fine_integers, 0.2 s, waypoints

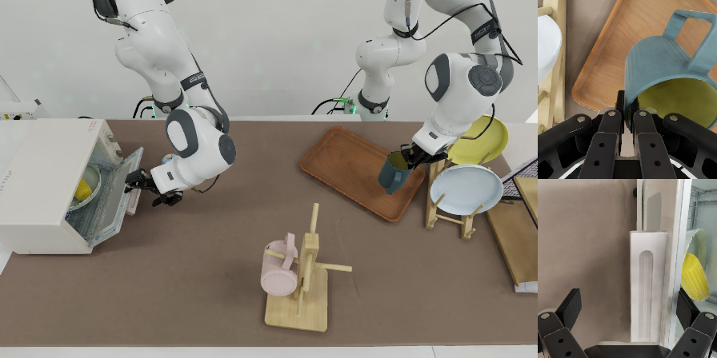R 542 -395 106, -1 -78 -63, -3 -63 78, 88. L 462 400 148, -15 -1 -99, -11 -99 3, 8. Camera 1049 -55 881, -59 3 -81, 2 100 2
54187,-39460,10604,22497,-357,44,8756,46234,40042,14767,31079,-1824,-2312,762

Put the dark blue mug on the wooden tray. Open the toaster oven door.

53290,-38735,8616,23532,-185,-105,8729,41247,42464,14354,31078,-1941,-3115,0
